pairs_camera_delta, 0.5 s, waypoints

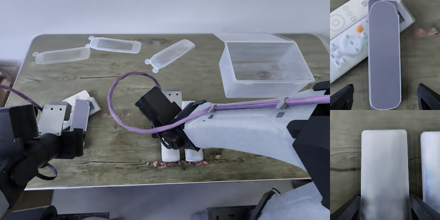R 11 37 588, -5 -3 100, 100 -2 5, 50. L -257 67 520, 0 -14 99, 100 4 0, 67. Camera 557, 3 -47 -88

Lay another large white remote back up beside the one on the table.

R: position x=-2 y=+4 z=+7 rotation rx=+0.8 ry=-0.2 rz=+0.6 grip=-13 | L: position x=-1 y=-3 z=+38 rotation rx=+2.5 ry=-8.0 rz=+2.1
